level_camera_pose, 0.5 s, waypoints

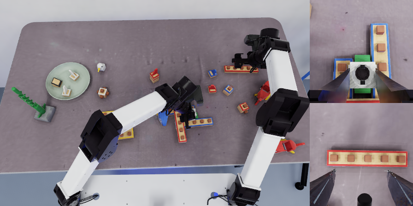R 407 784 536, 0 93 38, 100 0 -2, 69. L 157 811 318, 52 85 6, 11 0 -99, 31. Camera 866, 1 91 41, 100 -1 0
R602696384500593538600500498069 L539703329552585506511500401031

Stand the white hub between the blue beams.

L536703329552585505511500401000
